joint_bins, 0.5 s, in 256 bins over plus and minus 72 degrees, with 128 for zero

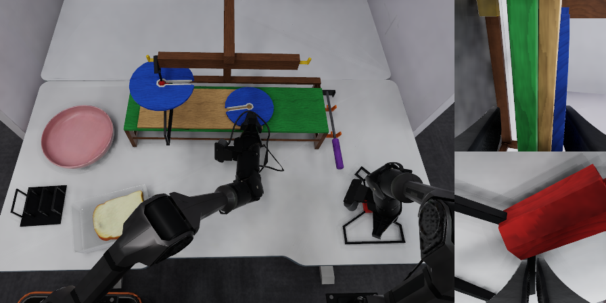R joints -9 106 -43 -42 43 -34, 234 -441 16, -13 -41 -90, 86 -50 10, 5. L joints -51 145 -96 -65 -53 -49, 484 -77 97, 98 -11 -19, 18 -2 98, 44. Camera 13 6 849, 45 -2 -89, -1 -100 2

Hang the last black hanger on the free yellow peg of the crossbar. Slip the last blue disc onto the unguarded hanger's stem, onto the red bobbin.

128 128 128 128 128 128 0 123 123 140 127 122 122 110
